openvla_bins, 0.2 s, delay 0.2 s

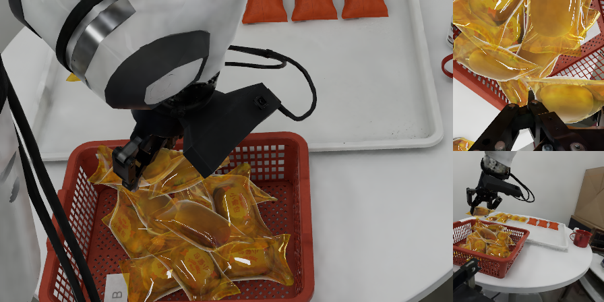R -103 24 902, -26 59 76, -57 54 -62, 49. Camera 855, -12 -64 -76

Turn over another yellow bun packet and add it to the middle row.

128 128 128 128 128 128 27
